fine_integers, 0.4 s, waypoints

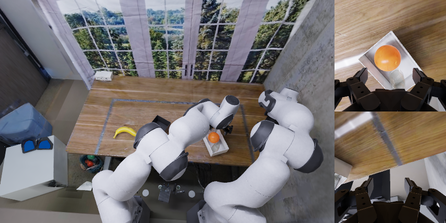R 410 -540 155, -49 23 -84, -43 -90 1, 56. L 452 -280 143, 0 -3 -100, -32 -95 3, 80. Camera -91 20 1156, 55 3 -83, 6 -100 1
41026,-54007,15459,-28308,6435,8386,5566,45246,-28010,14261,30705,-5112,62,8015

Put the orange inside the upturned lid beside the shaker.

41029,-54010,15458,-28302,6437,8380,5606,44942,-27175,17581,30988,-5163,-53,8015
